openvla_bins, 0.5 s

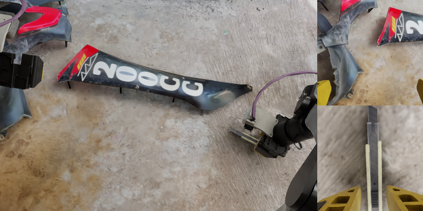R 273 97 903, -31 30 90, 46 -78 42, 27. L -296 -80 683, 8 -9 99, 98 17 -6, 93. Camera 856, 8 -42 -91

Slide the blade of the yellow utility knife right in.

129 128 127 127 128 127 73 128 128 128 128 128 128 252
